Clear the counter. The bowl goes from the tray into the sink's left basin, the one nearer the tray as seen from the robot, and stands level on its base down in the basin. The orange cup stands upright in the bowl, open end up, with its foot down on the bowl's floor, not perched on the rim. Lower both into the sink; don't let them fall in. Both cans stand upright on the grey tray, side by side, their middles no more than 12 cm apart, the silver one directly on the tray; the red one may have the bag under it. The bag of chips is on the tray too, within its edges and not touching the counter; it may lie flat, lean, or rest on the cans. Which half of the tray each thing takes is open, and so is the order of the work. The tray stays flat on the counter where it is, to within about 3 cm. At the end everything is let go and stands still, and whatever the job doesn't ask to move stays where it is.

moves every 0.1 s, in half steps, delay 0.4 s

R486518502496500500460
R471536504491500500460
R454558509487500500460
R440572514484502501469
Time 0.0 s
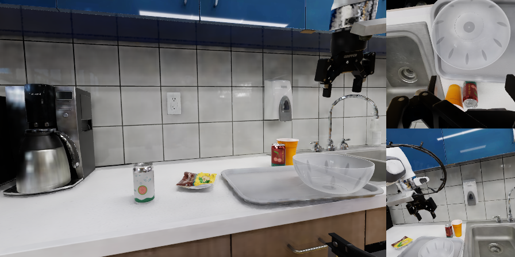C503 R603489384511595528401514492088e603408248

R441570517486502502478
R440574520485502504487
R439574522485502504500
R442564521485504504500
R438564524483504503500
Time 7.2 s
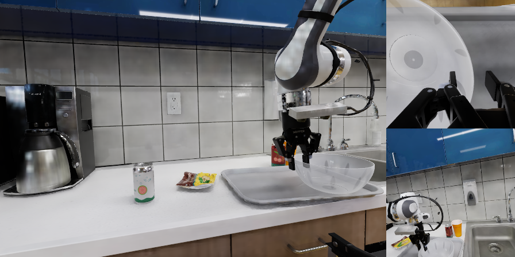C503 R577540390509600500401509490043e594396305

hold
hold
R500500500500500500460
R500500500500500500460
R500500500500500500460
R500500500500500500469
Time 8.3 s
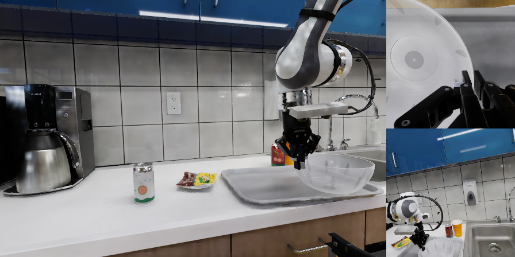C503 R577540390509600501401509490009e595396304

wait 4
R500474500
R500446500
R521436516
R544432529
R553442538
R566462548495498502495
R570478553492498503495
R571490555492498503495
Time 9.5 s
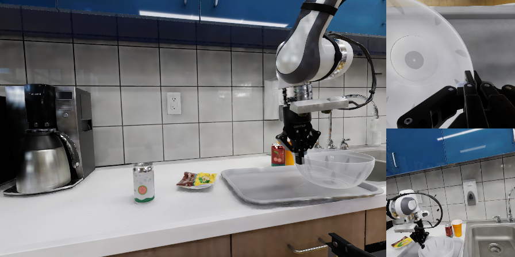C503 R578535391510599502401510491005e595396301

R573498561490496502495
R573504565490496502495
R573508567490496502495
R574510570490496502495
R575512570490498502495
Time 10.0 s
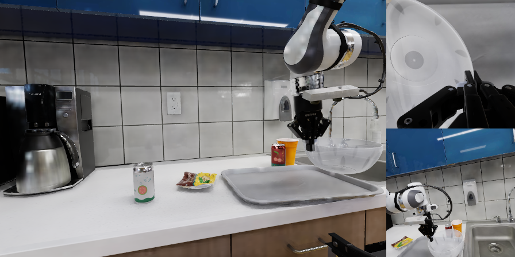C503 R591528398510599504401510492005e597396299

R574512570490498502495
R574514570490498502495
R573514571492496503495
R571516570492496503495
R573516571492498503495
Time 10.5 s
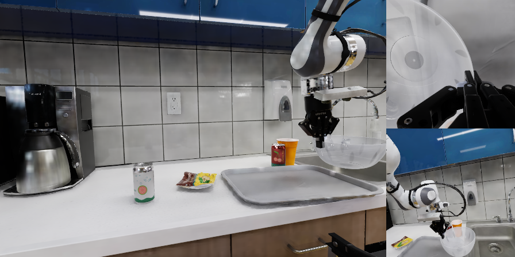C503 R606528408510599503401510491005e599397308

R573516571492498503495
R573518571492498503495
R573520571491498505495
R574522572491498505495
R573522571491496505495
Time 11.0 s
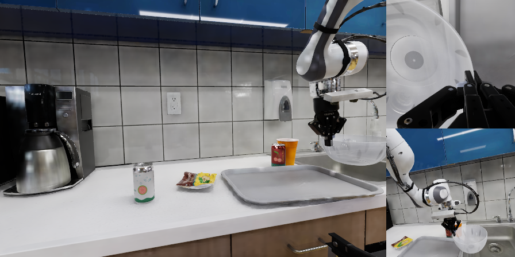C503 R620528419511599502401511491005e601400318

R573530571492496503495
R572538573492496503495
R568542571494498504495
R565556568493498506495
R563566564493496506495
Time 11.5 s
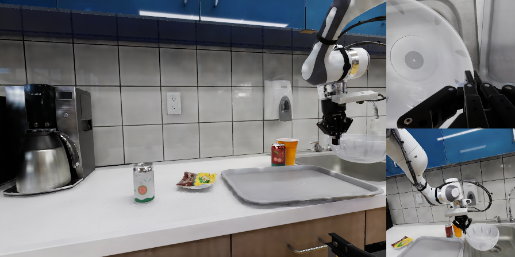C503 R635529429511599501401511491005e605404328

R557572562493496506495
R551586557494496504495
R541594554494496504495
R536598550496496505495
R526606548
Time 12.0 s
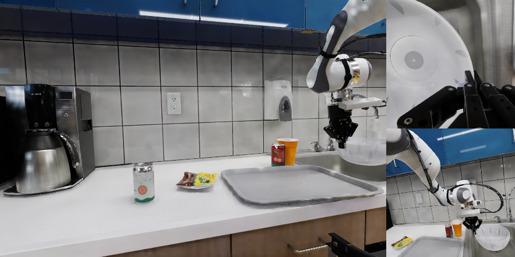C503 R648535438511599500401511491005e609411339

R522608543
R515604540
R508580535
R504570530
R500560529
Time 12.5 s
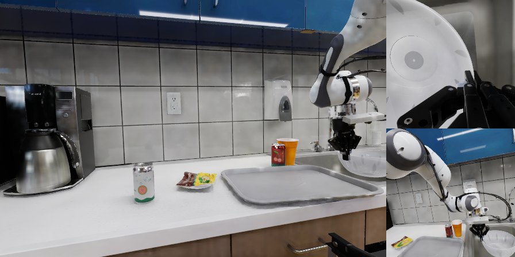C503 R656549443511599497401510491005e613421350

R497556525
R498552523
R497542521
R498540519
R496538518
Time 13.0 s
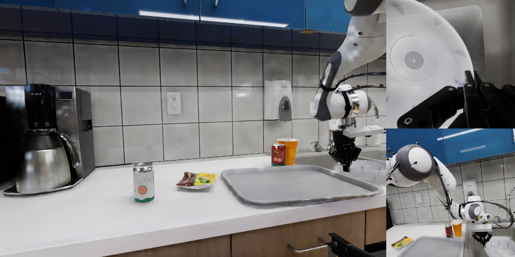C503 R658561445511599497401510491005e615429356

R496538518
R496536518
R497538516
R497538516
R497534516
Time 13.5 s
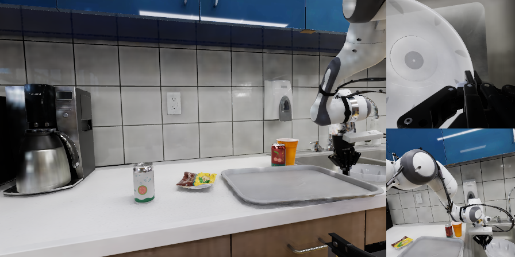C503 R658566446511599497401510491005e616432358

R497530516
R494524517
R495522515
R496520514
R497516512
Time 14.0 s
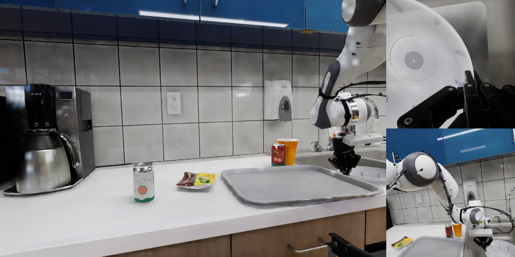C503 R658568446511599497401510491005e616434359

R498514510
R498512510
R498512510
R496512509
R497512507
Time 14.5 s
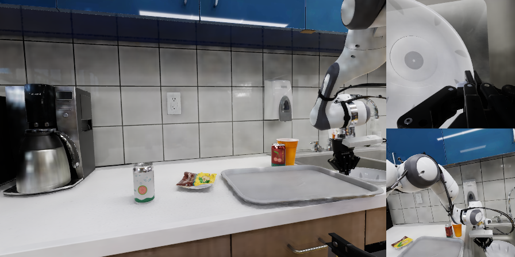C503 R658570447510599498401510491005e617435359

R497510505
R497508505
R497508505
R498508504
R498506504
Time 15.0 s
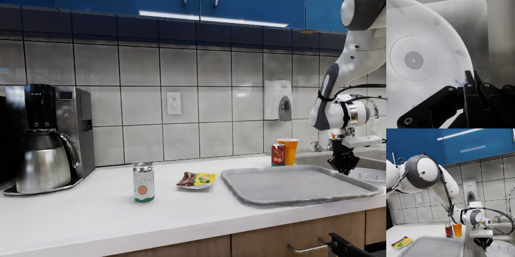C503 R658570447510600498401509490005e617435360

R499504502
hold
hold
hold
R498502499498500499526
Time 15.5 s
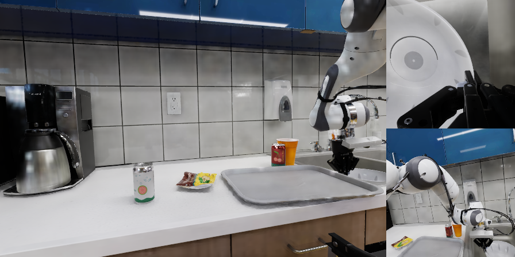C503 R657571448509600498401509490005e617436360

R498502499498500499526
R498502499498500499524
R498502499498500499515
R499502497498500499506
hold
hold
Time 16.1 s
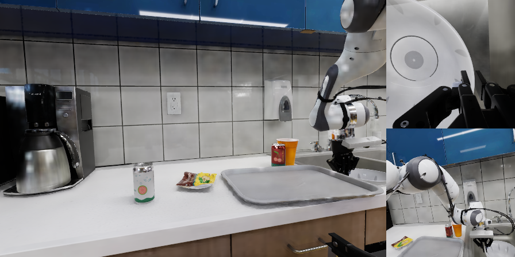C503 R658571448509600498401509489020e617436360

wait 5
R499472497
R496446498
R490404498498502499509
R483370494498502499509
R473346492498504499507
R466340488498506499500
R455346483496508498500
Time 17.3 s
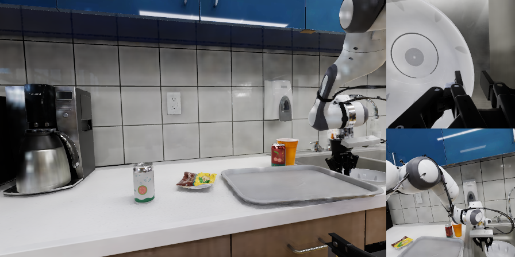C503 R657569450510600499401509489031e616435360

R447354482496510498500
R433368482495512496500
R424378487496514494500
R423402491496516494500
R423422495497518492500
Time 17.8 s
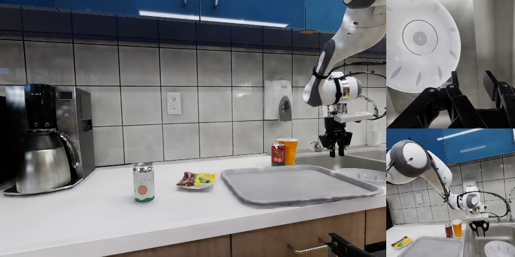C503 R652544454509600500401509490040e612425353

R433438497497518492500
R435456503495518491500
R433466506495520491500
R434472509498520490500
R430480514498520490500
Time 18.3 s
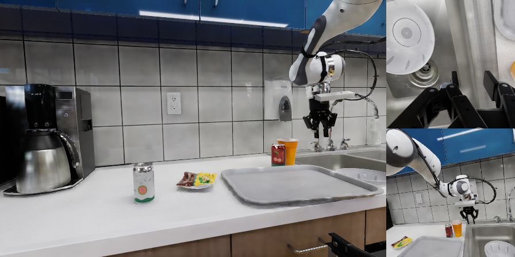C503 R636525456509600499400509498039e605417347

R426486516498520490500
R430490518498520490500
R428496522496522489500
R429498524496522489500
R434500524498520490500
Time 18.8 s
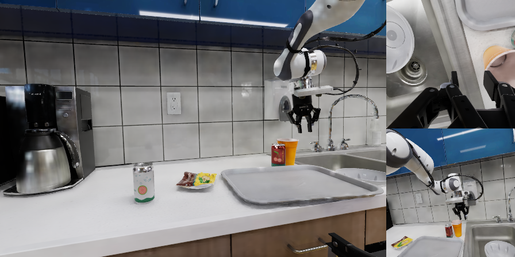C503 R620519459510599498401511508039e600416346

R459500521498516490500
R467498518498514490500
R477496516498514490500
R478496514498512490500
R479496512498510490500
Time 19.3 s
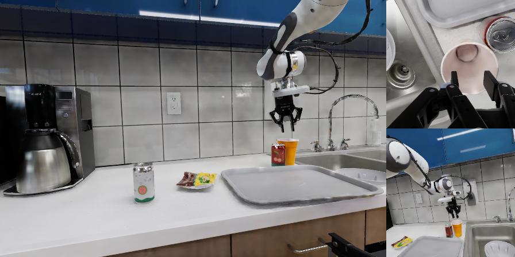C503 R603519463512599496403513519039e594419349

R482496509499510493500
R492496507499508493500
R497496505499508493500
R498496504499508493500
R496498505497508492500
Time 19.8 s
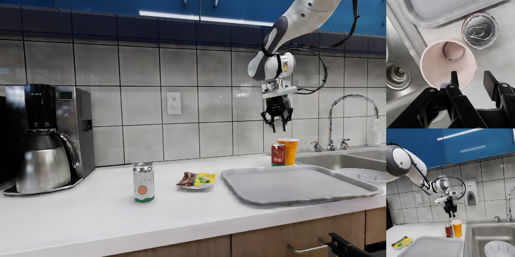C503 R595519466513599495404514525039e591422352

R492498503497508492500
R494498504499506493500
R501498503499504493500
R508496502499504493500
R513496500499504493500
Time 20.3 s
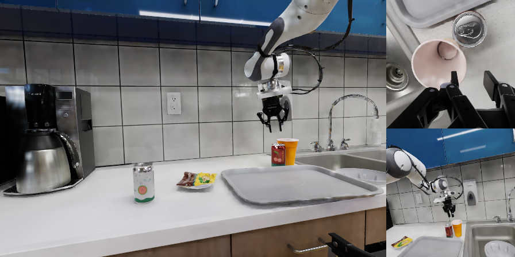C503 R592519467514599495405515527039e589423353

R514496498498504495500
R514496498498504495500
R514496498498504495500
R514496498498504495500
R514496498498504495500
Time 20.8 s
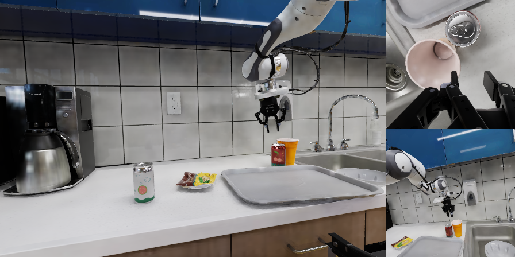C503 R590519467514599495405515528039e589424353

R514496498498504495500
R512498499498504495500
R509500500
hold
hold
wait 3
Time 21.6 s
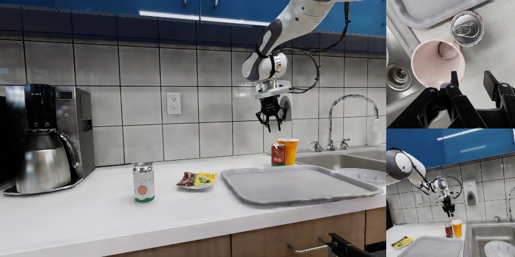C503 R592518467517598494406518530039e589424353

hold
hold
R504522500
R512542499
R512544499
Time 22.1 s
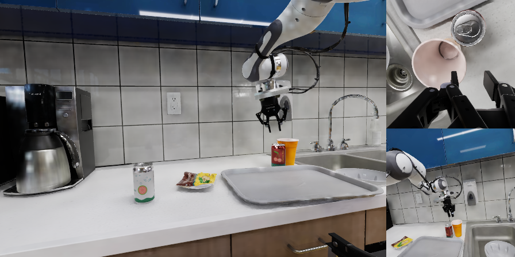C503 R592519467517598494406518530039e589425354

R511550501
R507546503
R505542503
R505538503506498501500
R504532500506498501500
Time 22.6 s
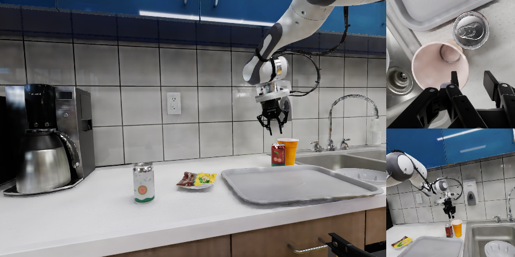C503 R593523467517598492407519530039e589426355

R504526500
R503524499
R503522499
R504524500
R504522500
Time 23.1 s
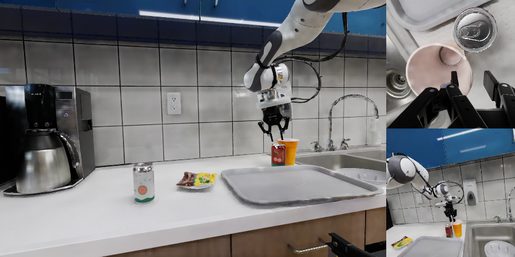C503 R594529467517598492407519530039e589428357

R503516499
R502510501
R500506500
R500506500
R500506500
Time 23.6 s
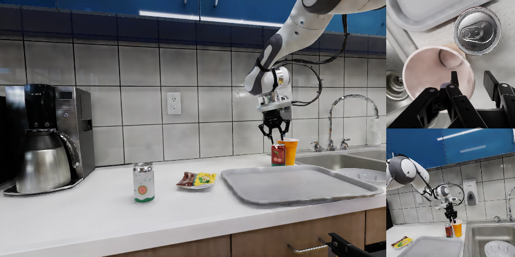C503 R595533467517598492407519530039e589429357

R500506500
R500506500
R500506500
R501504498
R502500496
R503494495
R503492495
R503490495
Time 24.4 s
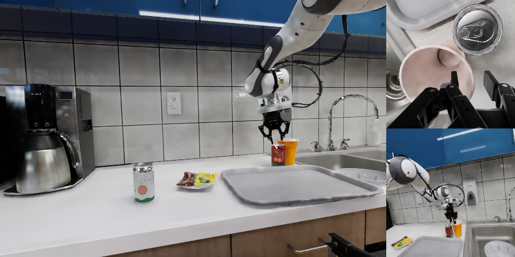C503 R595534467517598493406518530039e589429357

R501490494
R501490494500500500460
R501490494500500500460
R501490494500500500463
R501490494500500500472
R501490494500500500483
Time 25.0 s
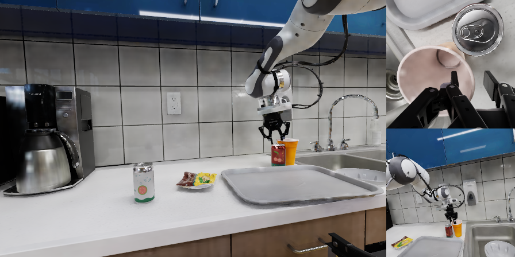C503 R595535467517598494406518530038e589429357

R501490494500500500491
R501494494500500500492
R502496496500500500492
hold
hold
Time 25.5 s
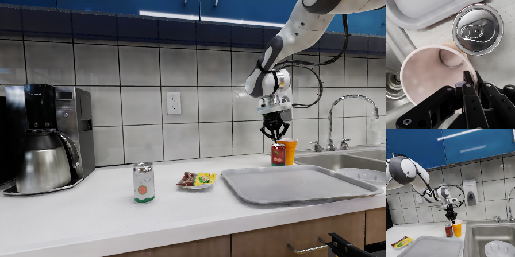C503 R595534467517598494406518530008e589429357

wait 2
R509480500
R519460498
R548458491500498500492
R574462484
R588474477496494500492
R596486474494494499492
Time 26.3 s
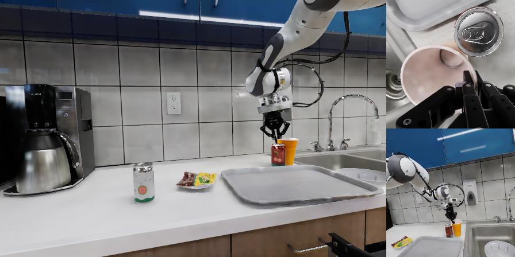C503 R595533467517598494406518530008e590428356

R595494476496494500492
R588496477496494500492
R587498479497492501492
R590500482497492501492
R586500485500492500492
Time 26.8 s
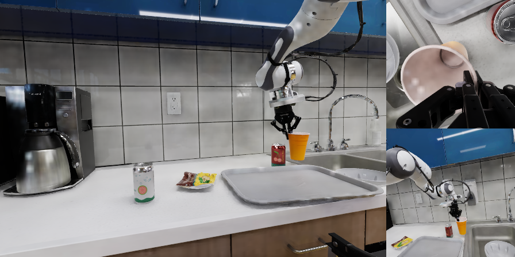C503 R609527465517598495406518530008e594424354

R588502486500494500492
R589502484500494500492
R586502485500492500492
R588502486500492500492
R590504487500492500492
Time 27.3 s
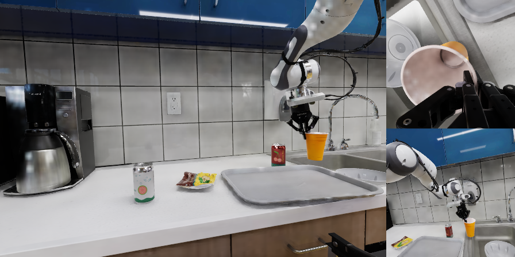C503 R626527461517598493406518528008e600422352

R587504488500494500492
R587510488499494502492
R588518490499494502492
R585522493500492500492
R583538497500494500492
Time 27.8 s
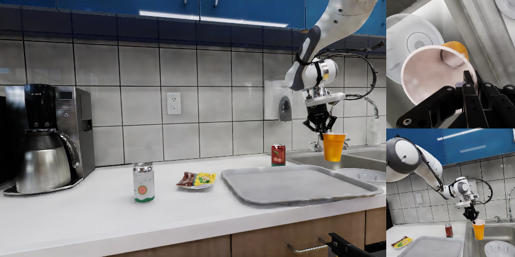C503 R643528458518598493405519526008e605422352

R580552498500494500492
R574558501500494500492
R566574504499494502492
R557584506
R548584511
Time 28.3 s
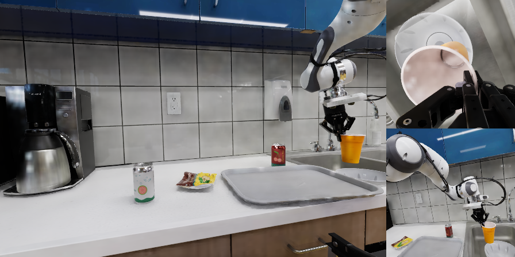C503 R659530454518598493405519524008e611423352

R534588516
R524588520
R515568525
R510560527
R507552528
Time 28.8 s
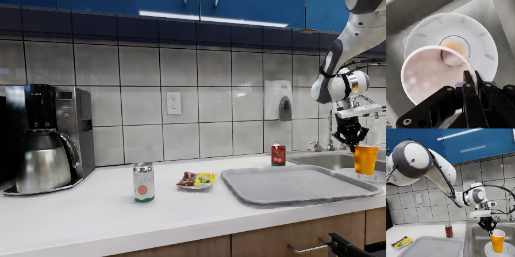C503 R670543450519598492405520522008e615428355

R505542527
R505540527
R506538525
R506536525
R506534525
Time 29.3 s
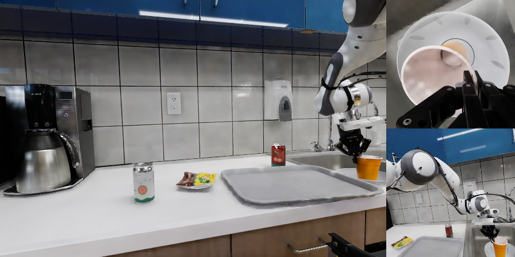C503 R672554450519598491405521522008e617433358

R506532525
R504530524
R504530524
R504532524
R503526526
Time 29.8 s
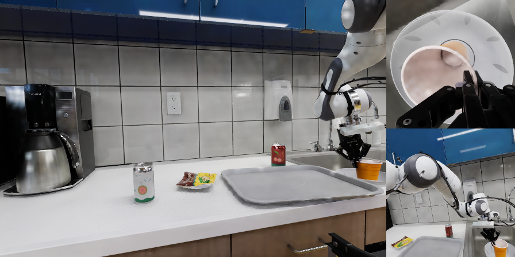C503 R672559450519598491404521521008e617436360

R503522526
R503516526
R504514524
R502512523
R504512520
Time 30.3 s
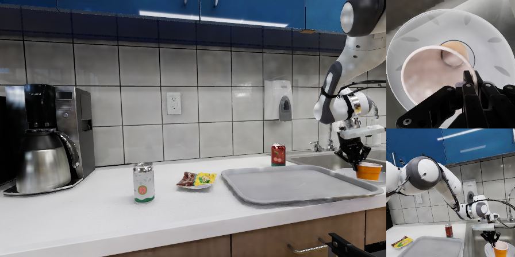C503 R672562450519598491404521521008e617438361

R503510517
R503508517
R501506516
R502506514
R501504512
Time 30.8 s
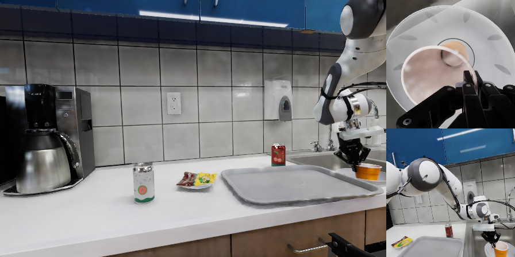C503 R672563451519598492405520522008e618439361

R502504510
R500504509
R500504509
R500504509
R500504509
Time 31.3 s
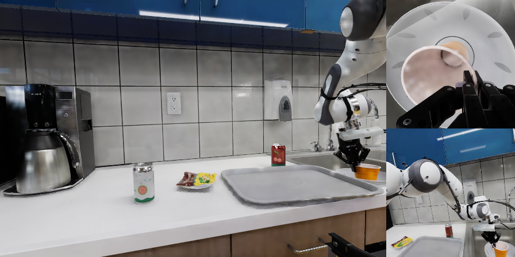C503 R672563452518598492404519522007e618440362

R501504507
R501504507
R501504507
R502502505
R502502505
R502502505
R500502504
R500502504
R500502504
R500502504
R500502504
R500502504
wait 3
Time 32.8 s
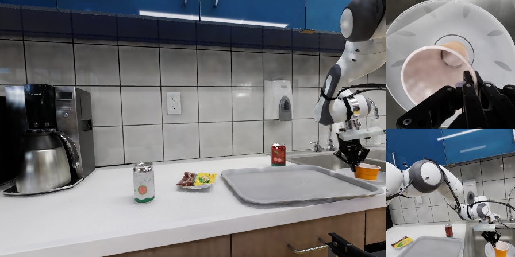C503 R672563453518598493404519522007e618440362

hold
hold
hold
R499500497500500500526
R499500497500500500526
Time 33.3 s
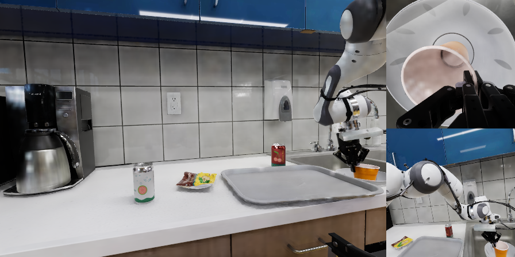C503 R673564453518598493404519521007e618441362

R499500497500500500525
R499500497500500500516
R499500497500500500507
hold
hold
hold
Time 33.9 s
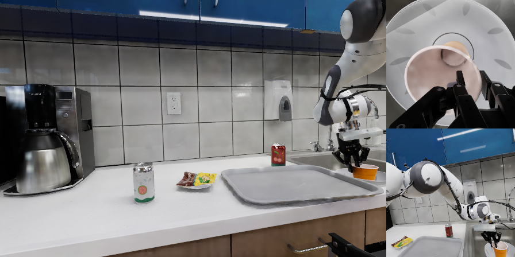C503 R673564453518598493404519521030e618441362

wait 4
R494474499
R489448499
R477408502500498500540
R462374500497498501540
R440360496496496503540
R422358492496494503540
R400376487496492503534
R388394481496490503525
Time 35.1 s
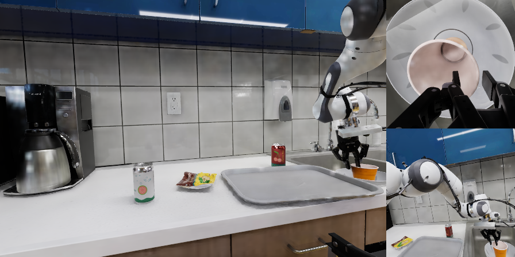C503 R672558455517598495404518521040e618438361

R389422477496490503516
R395440473496490503507
R410454471496492503500
R413464473496494503500
R412468475498494504500
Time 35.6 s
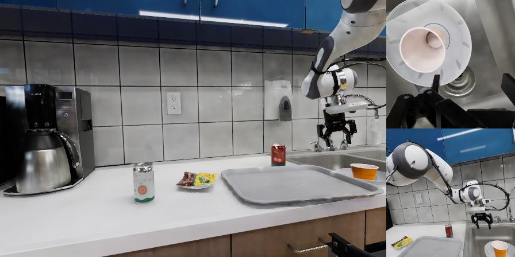C503 R656536458514599496402515516084e612426354

R414470476498494504500
R409474477498494504500
R405476478498494504500
R406478478498496504500
R405482478500496504500
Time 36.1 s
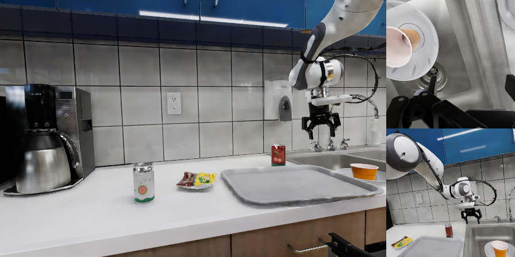C503 R638529458511599497401511508088e607420350

R406484478499496506500
R411488478499496506500
R410490480500494504500
R409492482500494504500
R413492484500496504500
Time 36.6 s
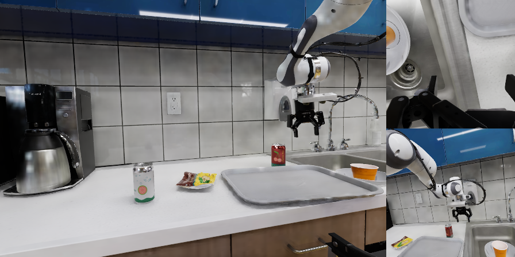C503 R620527457507600498400507501088e603417347

R438492487
R450492488502500501500
R459492490502500501500
R460492490504500502500
R462492491
